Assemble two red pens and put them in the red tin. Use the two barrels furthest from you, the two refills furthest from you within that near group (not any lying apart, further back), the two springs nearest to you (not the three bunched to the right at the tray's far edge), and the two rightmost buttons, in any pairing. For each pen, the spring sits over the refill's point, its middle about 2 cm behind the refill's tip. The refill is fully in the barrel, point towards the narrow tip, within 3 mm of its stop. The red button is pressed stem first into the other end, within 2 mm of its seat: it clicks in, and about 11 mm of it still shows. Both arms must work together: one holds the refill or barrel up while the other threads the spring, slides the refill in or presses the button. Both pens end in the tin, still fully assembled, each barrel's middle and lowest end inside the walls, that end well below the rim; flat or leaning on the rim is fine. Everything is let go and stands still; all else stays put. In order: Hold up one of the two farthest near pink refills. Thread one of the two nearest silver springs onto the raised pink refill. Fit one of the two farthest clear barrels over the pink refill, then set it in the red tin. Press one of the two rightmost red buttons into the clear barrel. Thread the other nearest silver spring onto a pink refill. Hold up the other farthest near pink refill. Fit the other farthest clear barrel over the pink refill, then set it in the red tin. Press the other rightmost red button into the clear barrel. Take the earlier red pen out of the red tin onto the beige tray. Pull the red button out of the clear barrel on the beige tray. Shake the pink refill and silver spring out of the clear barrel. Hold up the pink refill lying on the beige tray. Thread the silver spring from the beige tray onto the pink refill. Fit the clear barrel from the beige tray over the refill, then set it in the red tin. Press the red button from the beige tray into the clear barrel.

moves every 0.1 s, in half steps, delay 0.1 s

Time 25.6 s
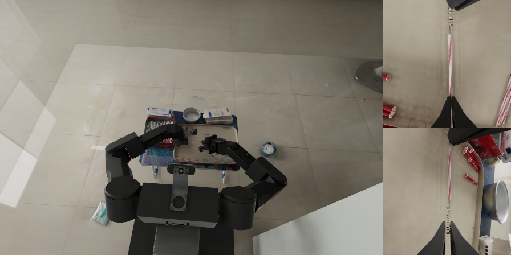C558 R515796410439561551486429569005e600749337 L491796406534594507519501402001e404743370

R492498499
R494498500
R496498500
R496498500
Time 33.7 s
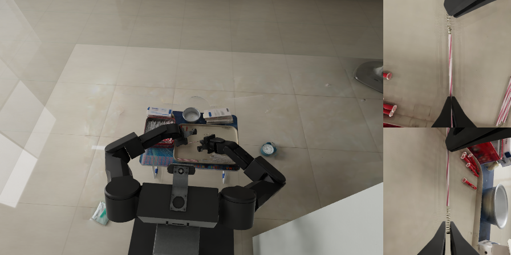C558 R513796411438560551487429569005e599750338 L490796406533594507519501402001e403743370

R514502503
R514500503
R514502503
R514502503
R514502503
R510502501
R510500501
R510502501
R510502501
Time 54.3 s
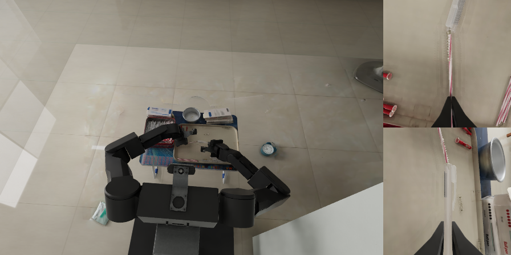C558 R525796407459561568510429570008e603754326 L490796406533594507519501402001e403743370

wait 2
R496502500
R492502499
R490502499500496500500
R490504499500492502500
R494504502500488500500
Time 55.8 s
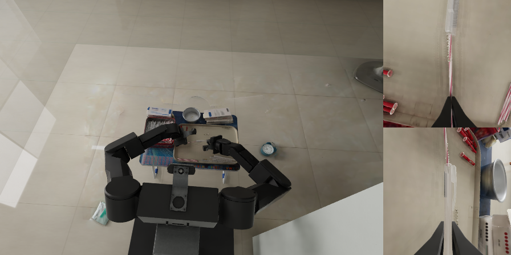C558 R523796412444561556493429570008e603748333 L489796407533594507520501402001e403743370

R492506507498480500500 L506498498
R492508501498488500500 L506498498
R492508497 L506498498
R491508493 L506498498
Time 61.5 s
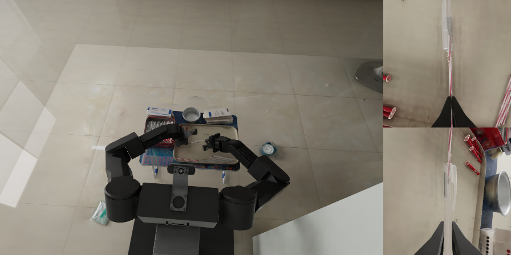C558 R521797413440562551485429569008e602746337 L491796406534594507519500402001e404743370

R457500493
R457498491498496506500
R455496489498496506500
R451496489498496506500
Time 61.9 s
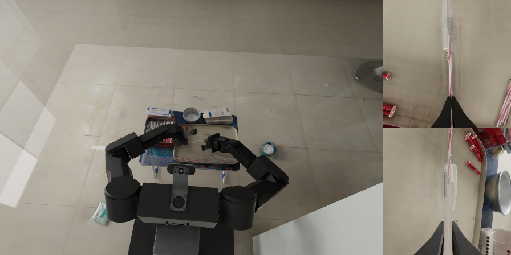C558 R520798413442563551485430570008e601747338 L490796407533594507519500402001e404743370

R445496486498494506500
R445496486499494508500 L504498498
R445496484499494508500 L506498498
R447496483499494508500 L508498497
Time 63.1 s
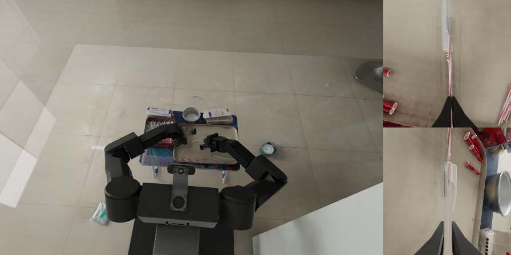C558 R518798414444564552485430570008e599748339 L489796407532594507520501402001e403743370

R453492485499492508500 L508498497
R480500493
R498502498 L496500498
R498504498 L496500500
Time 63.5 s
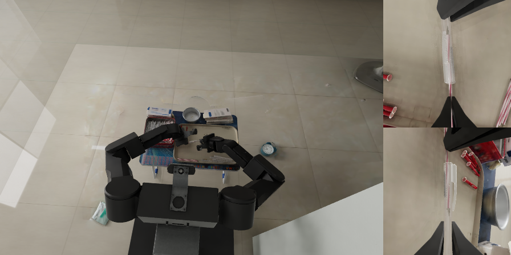C558 R512797412439562550485429569008e598749340 L491796407533594507519501402001e404743370

R498504498 L496502500
L496502500
L496502500
L496502500
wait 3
L496500500500500500516
L498500500500500500516
R504502500 L498500502500500500510
R508502499
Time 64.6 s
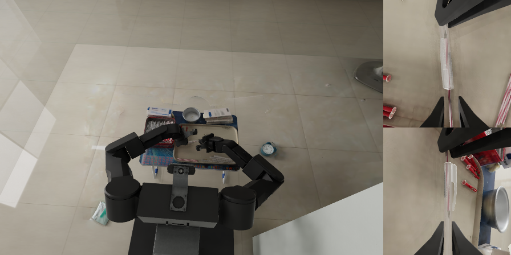C558 R511796412439561550485429569008e597749339 L491796406534594507518501402016e404743370

R508502499 L496502502
R508502499
R530500504 L490478507
R551498507 L483452509
R573492509499504510500 L483452521502482500500
R577482509496506524500 L490466531504466498500
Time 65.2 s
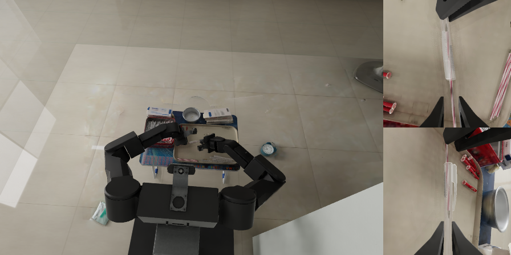C558 R515794411433557548488429569008e600748337 L489790408533594508524500403016e403742370

R576486503492506529500 L499490520502466498500
R572492497492506529500 L503502514500466500500e506506500
R570490499492506529500 L507506514500466498500e510504503
R570488499492506527500 L511504513500470500500
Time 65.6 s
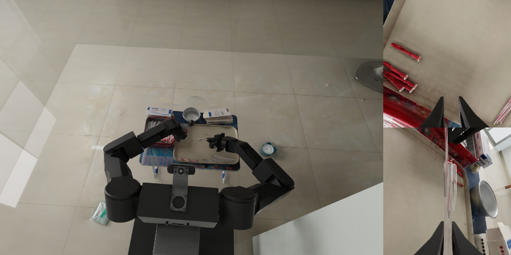C558 R524789410420541545506432573008e607745331 L487790414529594517551500414016e403743370

R570486503492506527500 L515500517502468500500
R572486501492506527500 L519502517500468498500
R552500505493506512500 L517506513498468496500
R534510504496506498500 L511506519500464498500e529504510
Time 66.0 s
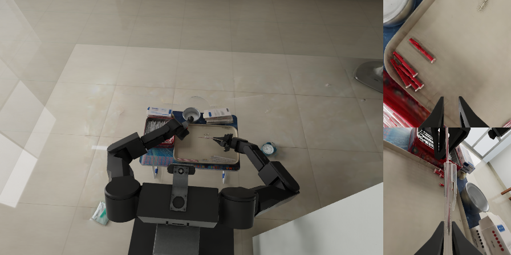C558 R533785410414527544520438576008e610743326 L488789418524594526571501429016e407745371

R514506503 L509508519498464500500e531498514
R512504501 L507508522498468502500
R512504501 L512502527500466500500
R512504501 L510502527500464500500
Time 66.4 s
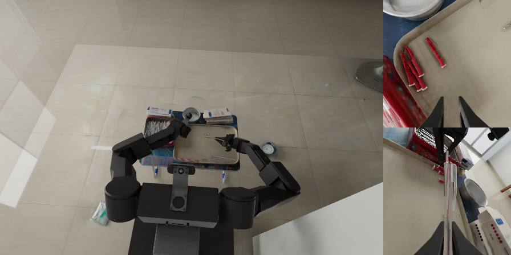C558 R534785410415527544520439576008e610743326 L489791423517594530587500451016e413746372

R512504501 L508504530500464500500
R510502501 L508506528500464500500e543492517
R506502502 L508510524500464500500e543490517
L506508524500466502500
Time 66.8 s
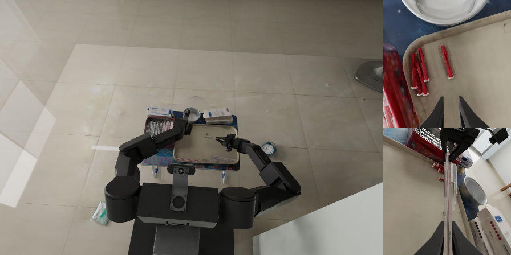C558 R535786410415528545520439576008e611743326 L489792428508594534597500477016e421747374

L509520519500472502505
L509526517500482502505
L503522512498490500500
L496522506498494500500
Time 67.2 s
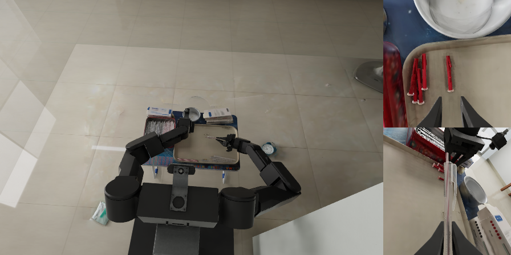C558 R535786410415528545520439576008e611743326 L490795431503594535600500491020e427747375

L498526498e504502500
L502528494e506502500
L502522496
L500520498
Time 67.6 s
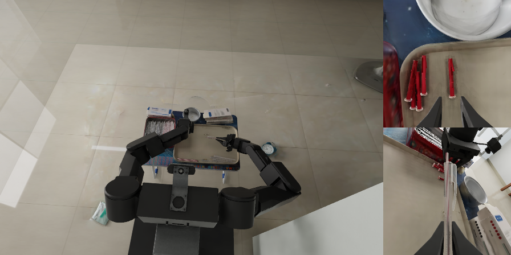C558 R535786410415528545520439576008e611743326 L490798432503593535600500492020e428748375

L502524496
L505526492
L505518492
L506510494
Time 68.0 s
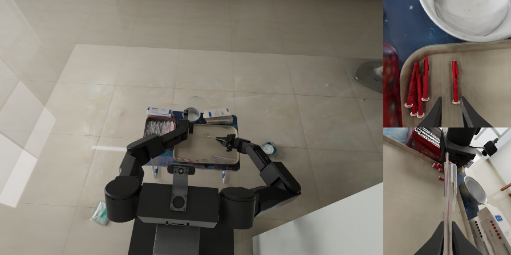C558 R535786410415528545520439576008e611743326 L489801432502593536600501492020e428748374

L506506496
L506506496
L506506496
L506506496
L504504496
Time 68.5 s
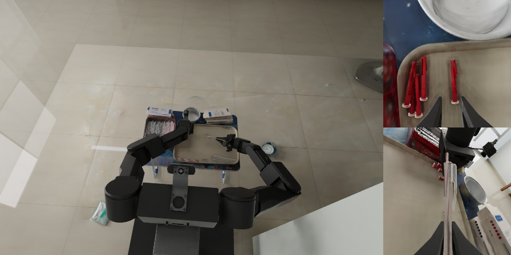C558 R535786410415528545520439576008e611743326 L490801432502594535600501492020e428749374

L502504496
hold
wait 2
R500488500499500514500 L502508496
R500474500496500528500 L503516490
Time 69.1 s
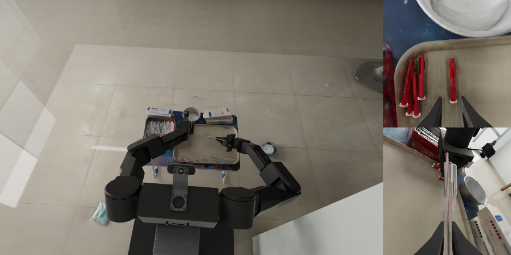C558 R535784410414525545523440577008e611743325 L490802431502594535600500492020e429750374

R502478500492500531500 L503522486
R498488496492500527500 L503520488
R496496498495502520500 L502512494
R490496497495500518500 L502506498
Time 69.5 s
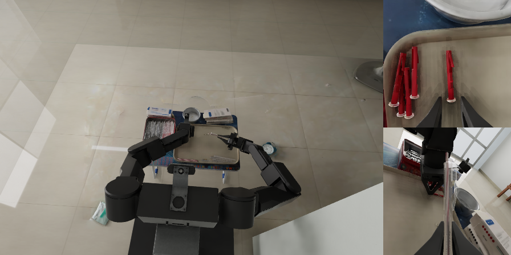C558 R537779410411510545534448578008e611743325 L491806429503594534600500492020e429751373

R486494497495498518500
R484492497495498518500 L500504502
R484492497495498520500 L498504502
R484500497497498512500 L498506500
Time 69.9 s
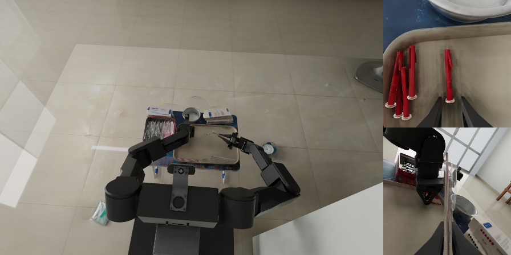C558 R537775410410500545540455580008e610744324 L491806429503594535600500492020e429752372

R484506497 L498508500
R486504497 L498508500
R486504495 L498508498
R486504497 L496508498498500502495
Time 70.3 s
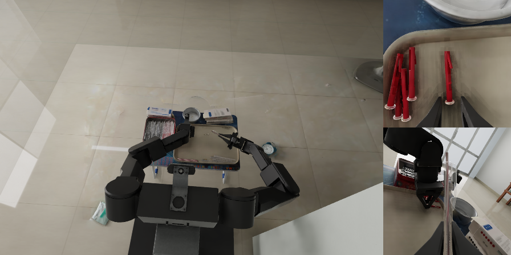C558 R537776410411500545540455580008e610745324 L491806429503594535600500492020e429752372

R486506495 L496508498500500502495
R488504497 L498508498500500502491
R492502499 L498508496498500500492
L500508496498500500494
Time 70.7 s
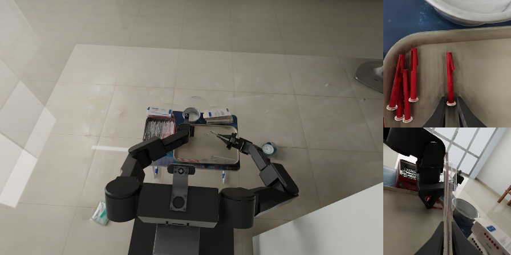C558 R536776410410499544540456581008e609746325 L491806430503594535600500493007e429752372

L500508494498500500495
L500508494498500500495
L500508494498500500495
L500506494498500500505
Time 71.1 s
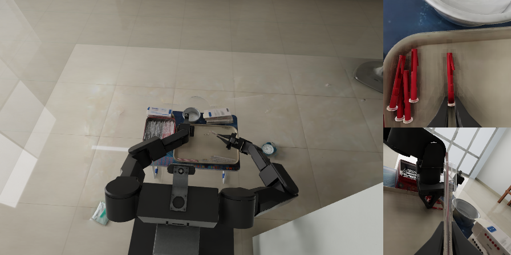C558 R535776410410499544540456581008e609746325 L491806430503594535600500493007e429752372

L500508494
L500508494
L500508494
L500506494
L500508494
L500508494
L500508494
L500508494
L500508494
L500508494
L500506494
L500506494
R502490500493498512500 L500488494
R502480500485494523500 L501468492
R508480505484494525500 L503458492502520500500
R513480509484496527500 L504448502508538499500
R513474513484498525500 L489444509508538499500
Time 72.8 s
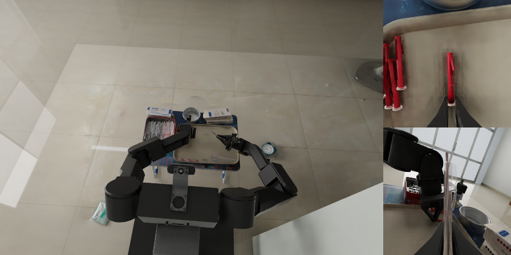C558 R535773408409486540542476588008e608747326 L494804424508595531598498479007e427751373

R511474513484496525500 L485444513510538501500
R511474511486494525500 L494448504508538499500
R511474513484496525500 L498454498506540500500
R511474511484496525500 L494458500508540499500
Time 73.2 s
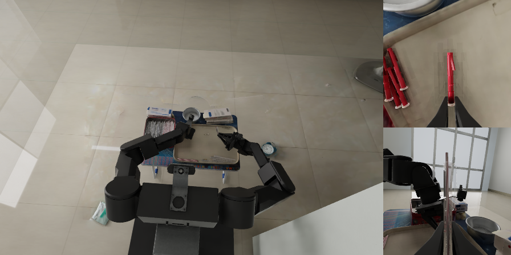C558 R536767408412473538540497592008e606748328 L494799422517594528588498452007e419747374

R509476509484496525500 L492462501508538499500
R509478509484496525500 L492468497508536499500
R507478508486494525500 L495470492508538499500
R509476509484494525500 L495474488508538501500
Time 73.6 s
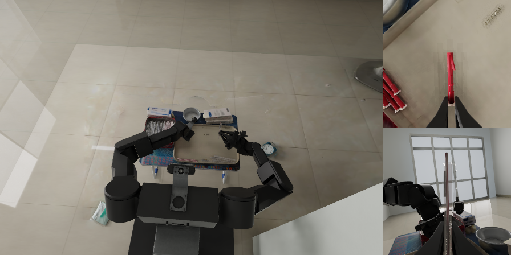C558 R538762408417459538535517592008e605749329 L495797418526594522570497429007e413743374

R507478510484494525500 L495478490508538501500
R505492508491498511500 L497482488506538500500
R501500508 L495484488506536500500
R502498504 L488484503506520502500
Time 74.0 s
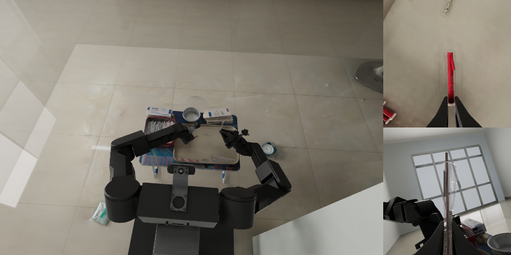C558 R538759409421453540529528591008e604749330 L498797412533593514546497411007e411740375

R502496504 L486484507506516502500
R502496504 L492484503506522502500
R502496504 L488488505506520504500
R504496504 L485486513506510502500
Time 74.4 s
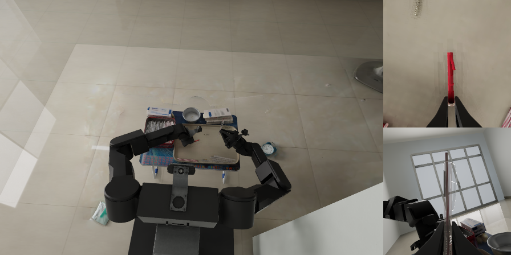C558 R538759409421453540529528591008e604749330 L499798408535593509531497405007e410739376

R504496502 L485486513506508502500
L485486509506514502500
L487488509506518504500
L487488511506516504500
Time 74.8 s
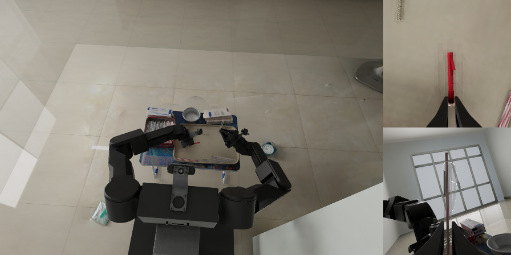C558 R538759409421453540529528591008e604749331 L499798405536593505520497402007e410737376

L487486517506508502500e492488503
L487486519506502502500e492492501
L489484521506498500500
L489488517506498502500
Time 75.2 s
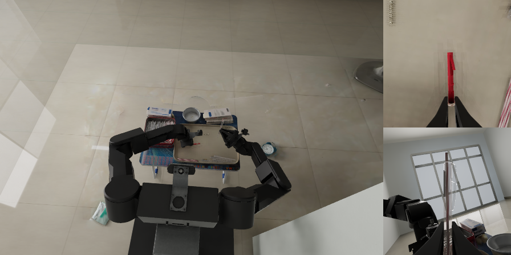C558 R538759409421453540529528591008e604749331 L499798405537593504516498401007e410737377

L489488515
L491486515
L491488513
L495490508
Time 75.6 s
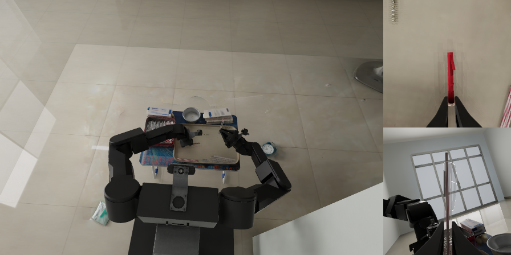C558 R538759409421453540529528591008e604749331 L498798406536593505517499401007e410736377

L497490508
L500490504
L502494502
hold
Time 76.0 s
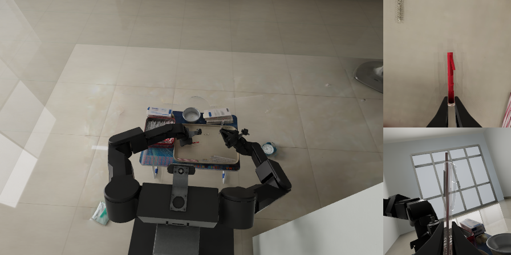C558 R538759409421453540530528591008e604749331 L498797407536593506517500401007e409736377

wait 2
R500510504507500486500
R498522506514500471500
R503520512516502469500
R507520514516502469500
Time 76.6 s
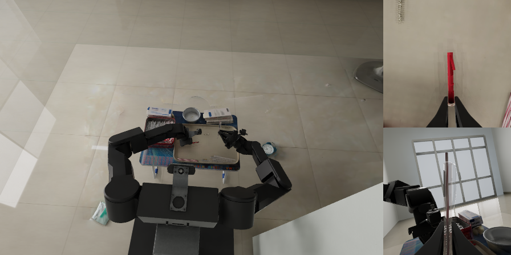C558 R536764409413465535532516593008e604747332 L498797407536593506517500401007e409736377

R507520514516502467500
R507520514516504467500
R505518510516502469500
R498516504516500469500
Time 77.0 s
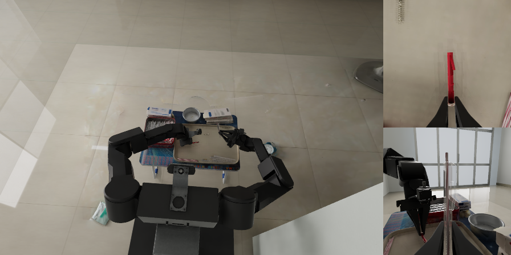C558 R538770412408483535536497593008e606745333 L498797407536593506517500401007e409736377

R492514505518498467500
R492514503518496467500
R494514504518498469500
R492518503516498469500
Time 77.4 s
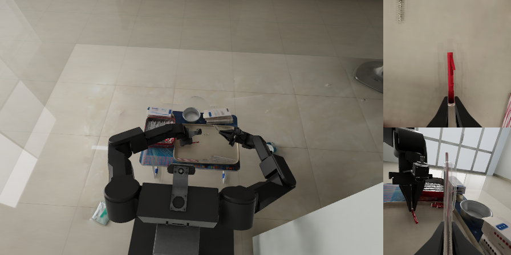C558 R539774414406502535533476591008e607742333 L498797407536593506517500401007e409736377

R490520501516498467500
R490518503516498467500
R490514501516496469500
R490518501516496469500
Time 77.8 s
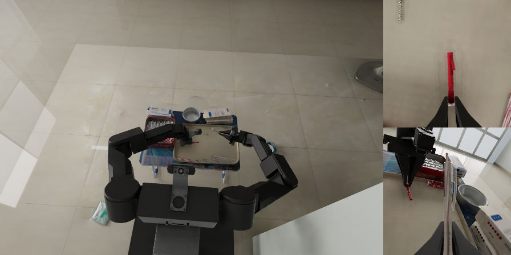C558 R538779416409522537526459588008e608740333 L498797407536593506517500401007e409736377

R492518503516496467500
R490518501516496467500
R490514503518498469500
R490518501518498469500
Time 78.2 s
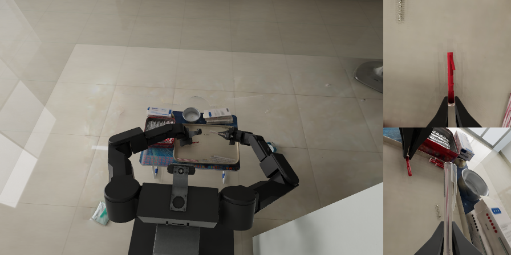C558 R539785418418539541514445582008e609739334 L498797407536593506517500401007e409736377

R490520499516496467500
R490520499514496467500
R488516503516496469500
R488514505518496469500
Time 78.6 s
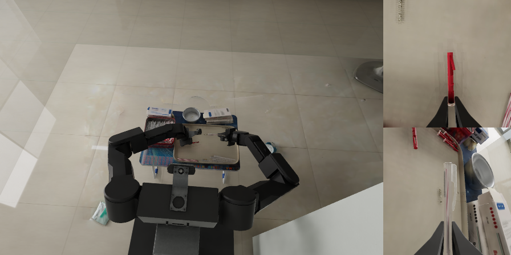C558 R540790419430554546499434575008e609738334 L498797407536593506517500401007e409736377

R480516497514496473500
R472514494511496479500e488518503
R472508494507494488500e488518501
R463506488
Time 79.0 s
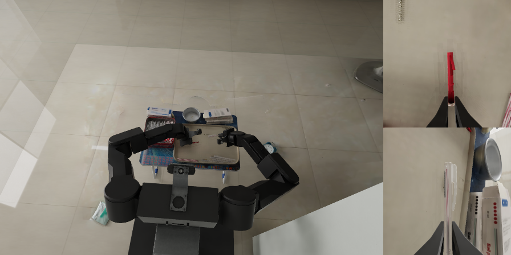C558 R541792420441562551486429569008e608738335 L498797407536593506517500401007e409736377

R461510485
R463516480
R463516480
R463514480
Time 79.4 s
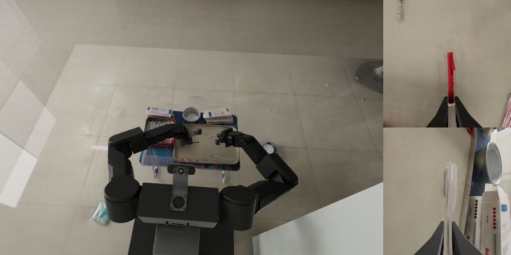C558 R538793419441563551485429569008e608739335 L498797407536593506517500401007e409736377

R463512482
R467510484
R471510488
R475508490
